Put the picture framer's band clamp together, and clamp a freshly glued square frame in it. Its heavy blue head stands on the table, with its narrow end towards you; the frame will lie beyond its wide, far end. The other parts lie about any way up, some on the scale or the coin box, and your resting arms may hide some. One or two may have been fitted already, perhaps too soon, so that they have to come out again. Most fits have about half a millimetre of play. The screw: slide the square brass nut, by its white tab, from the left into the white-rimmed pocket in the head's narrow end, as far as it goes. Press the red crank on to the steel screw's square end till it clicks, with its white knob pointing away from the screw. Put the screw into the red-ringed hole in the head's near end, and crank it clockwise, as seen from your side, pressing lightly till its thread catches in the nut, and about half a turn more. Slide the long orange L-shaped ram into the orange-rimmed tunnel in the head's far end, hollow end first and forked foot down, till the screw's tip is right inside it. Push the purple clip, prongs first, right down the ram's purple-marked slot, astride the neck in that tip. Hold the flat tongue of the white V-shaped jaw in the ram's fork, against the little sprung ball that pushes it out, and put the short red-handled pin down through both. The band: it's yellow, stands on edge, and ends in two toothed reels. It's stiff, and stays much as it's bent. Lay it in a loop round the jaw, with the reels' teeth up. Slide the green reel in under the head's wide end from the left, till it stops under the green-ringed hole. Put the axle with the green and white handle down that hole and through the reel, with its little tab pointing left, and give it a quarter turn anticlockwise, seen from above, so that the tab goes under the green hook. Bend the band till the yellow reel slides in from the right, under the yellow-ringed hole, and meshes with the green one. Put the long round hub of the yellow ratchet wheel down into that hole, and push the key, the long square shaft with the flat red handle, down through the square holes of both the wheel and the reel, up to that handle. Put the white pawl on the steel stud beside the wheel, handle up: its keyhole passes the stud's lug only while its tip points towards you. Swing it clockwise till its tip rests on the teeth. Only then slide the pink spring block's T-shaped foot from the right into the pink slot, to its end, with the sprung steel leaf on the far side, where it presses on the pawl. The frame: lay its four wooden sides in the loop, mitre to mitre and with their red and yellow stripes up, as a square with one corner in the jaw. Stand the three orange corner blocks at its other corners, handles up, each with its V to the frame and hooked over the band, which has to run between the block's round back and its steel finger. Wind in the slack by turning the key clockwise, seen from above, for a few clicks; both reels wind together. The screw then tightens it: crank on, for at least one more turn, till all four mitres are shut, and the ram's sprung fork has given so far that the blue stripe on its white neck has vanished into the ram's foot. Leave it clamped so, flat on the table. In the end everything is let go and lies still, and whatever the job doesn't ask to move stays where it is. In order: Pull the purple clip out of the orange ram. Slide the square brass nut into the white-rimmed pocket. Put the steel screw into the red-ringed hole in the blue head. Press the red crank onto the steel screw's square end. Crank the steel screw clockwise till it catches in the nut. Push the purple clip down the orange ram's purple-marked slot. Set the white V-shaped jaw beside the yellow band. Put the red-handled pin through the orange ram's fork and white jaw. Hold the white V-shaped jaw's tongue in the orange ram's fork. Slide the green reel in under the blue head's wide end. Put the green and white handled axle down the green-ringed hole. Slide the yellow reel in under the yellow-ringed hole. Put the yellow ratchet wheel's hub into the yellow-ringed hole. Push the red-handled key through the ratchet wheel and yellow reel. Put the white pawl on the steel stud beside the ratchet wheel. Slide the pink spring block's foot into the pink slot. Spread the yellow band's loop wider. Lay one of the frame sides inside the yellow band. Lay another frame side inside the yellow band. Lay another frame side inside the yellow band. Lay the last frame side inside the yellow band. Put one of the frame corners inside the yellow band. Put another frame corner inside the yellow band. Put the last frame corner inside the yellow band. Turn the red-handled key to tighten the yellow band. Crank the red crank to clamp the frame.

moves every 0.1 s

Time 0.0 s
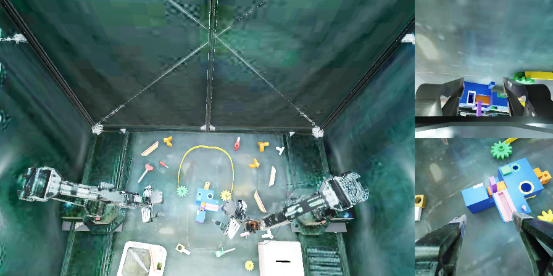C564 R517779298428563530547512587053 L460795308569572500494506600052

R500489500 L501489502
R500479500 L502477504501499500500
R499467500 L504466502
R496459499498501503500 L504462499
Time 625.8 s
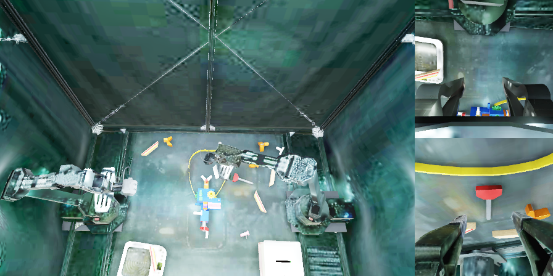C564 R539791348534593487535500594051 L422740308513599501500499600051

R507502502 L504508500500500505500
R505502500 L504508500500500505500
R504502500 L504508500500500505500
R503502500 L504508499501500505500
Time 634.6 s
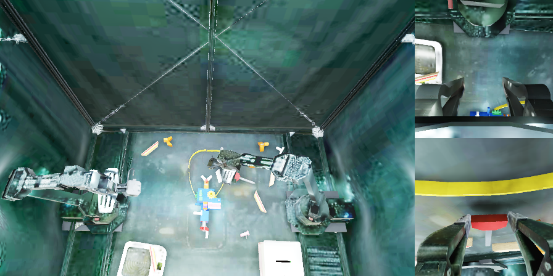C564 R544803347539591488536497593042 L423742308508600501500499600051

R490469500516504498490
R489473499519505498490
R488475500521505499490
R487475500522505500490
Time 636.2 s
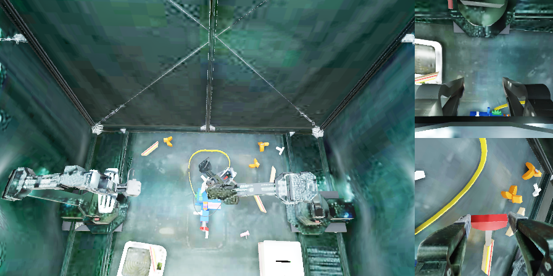C564 R529779341536574558568437538042 L423742308508600501500499600051

R482469493518503516490
R482469493518503516490
R482469492518503517490
R482468492517502518490
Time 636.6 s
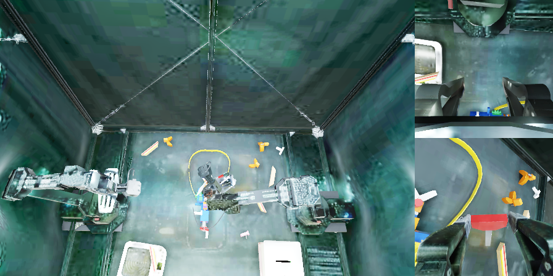C564 R524772338527565571579443522042 L423742308508600501500499600051

R482468490516502519490
R482467489516502520490
R483467488515501520490
R484467487514501521490
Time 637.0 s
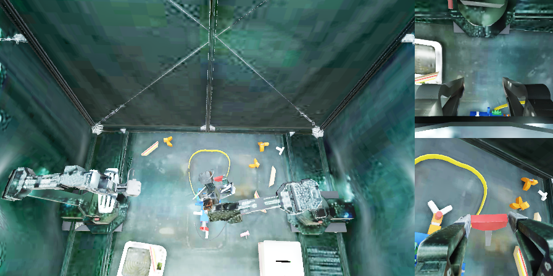C564 R519765333517556581590457511042 L423742308508600501500499600051

R485468486513500521490
R485468486513500522490
R486469485512500522490
R486470485512500522490
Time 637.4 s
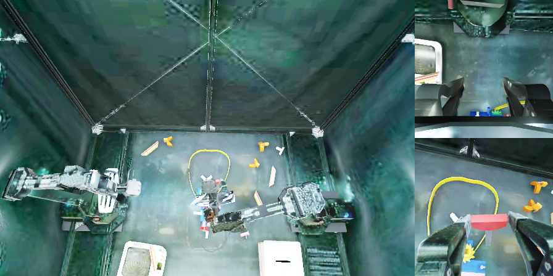C564 R515759328507547588597478504042 L423742308508600501500499600051

R488475485510499521490
R489481486509499520490
R493485491506499514490
R496494496504499507490
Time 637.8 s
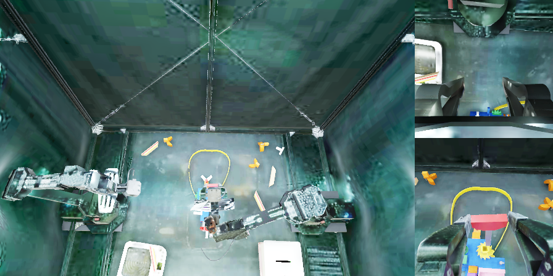C564 R512755323498540591600496503042 L423742308508600501500499600051

R498500500502499503490
R499503502
R499504501
R499505501
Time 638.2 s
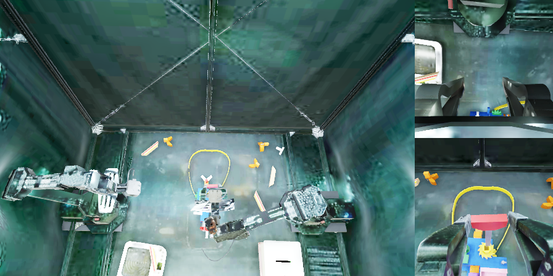C564 R512757323497540592600499504042 L423742308508600501500499600051

R499506501
R499506501
R499503501
hold
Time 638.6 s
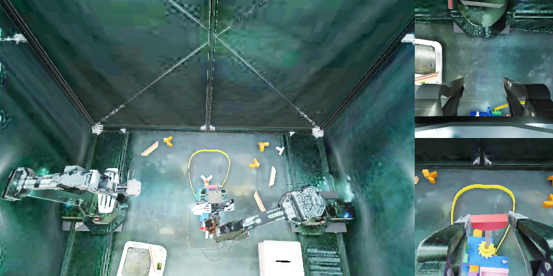C564 R511759323497540592600499504042 L423742308508600501500499600051

hold
hold
R499498501
hold
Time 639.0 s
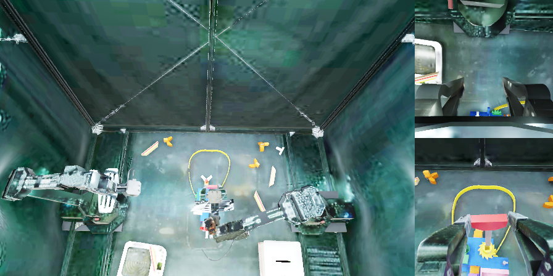C564 R511759323497539592600499504042 L423742308508600501500499600051

hold
hold
R500502500
R500506500
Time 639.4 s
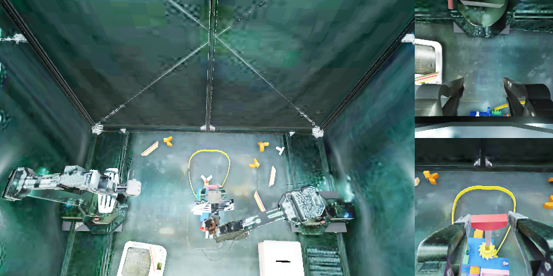C564 R511759324497539592600499504042 L423742308508600501500499600051

R500506500
R500507500
R501508501
R500507501
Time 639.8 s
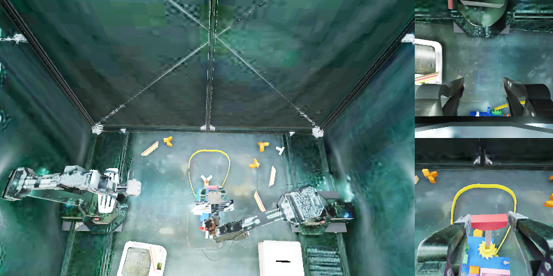C564 R511762324497539592600499504042 L423742308508600501500499600051

R500504500
R500502500
hold
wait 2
R500503500
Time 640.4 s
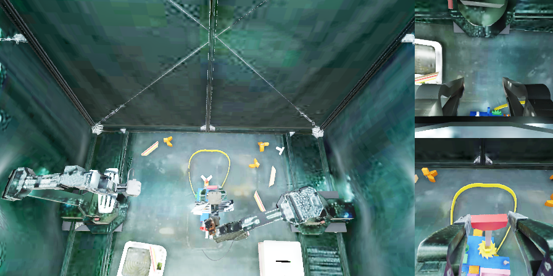C564 R511763324497539592600499504042 L423742308508600501500499600051

R500505500500500501490
R500506500
R500507500
R500507500
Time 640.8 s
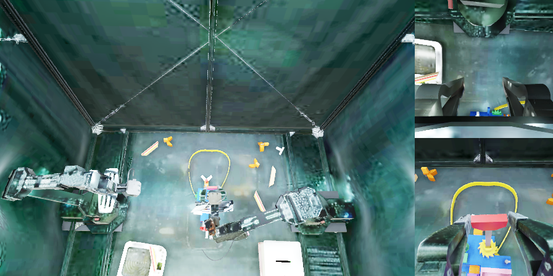C564 R511765324497539592600500504042 L423742308508600501500499600051

R500507500
R500506500
R500506500
R500504500
